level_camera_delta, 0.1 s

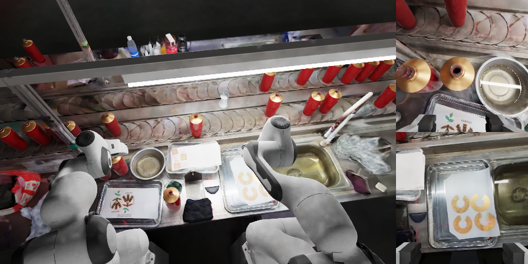R 272 941 463, -2 100 1, 100 2 4, 78. L -440 990 489, -6 98 20, 97 1 25, 46. Camera 1247, -1 84 54, 100 1 0

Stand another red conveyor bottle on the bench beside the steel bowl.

done
